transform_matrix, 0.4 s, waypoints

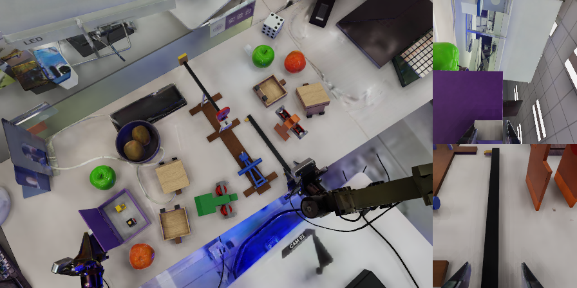R 241 -148 24, 86 -9 -50, -10 -99 1, 38. L 466 458 135, 85 -52 7, 1 15 99, 22. Camera 277 158 1062, 17 -16 -97, -63 -77 1
right matrix: 0.496 -0.104 0.862 0.241 -0.046 -0.995 -0.094 -0.148 0.867 0.007 -0.498 0.024; gripper: 0.038
left matrix: 0.521 0.007 0.853 0.466 0.843 0.154 -0.516 0.458 -0.135 0.988 0.074 0.135; gripper: 0.022

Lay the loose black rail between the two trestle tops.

right matrix: 0.499 -0.085 0.862 0.256 -0.048 -0.996 -0.071 -0.144 0.865 -0.006 -0.502 0.016; gripper: 0.037
left gripper: 0.015
